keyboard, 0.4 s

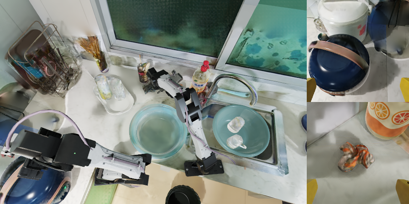R 123 903 607, 61 70 38, 55 -3 -83, 86. L -400 577 131, -80 60 11, 13 0 99, 94. Camera 972, -1 87 49, 100 1 0

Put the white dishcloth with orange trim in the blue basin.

R> d21 f26 w9 k1 e3 z6
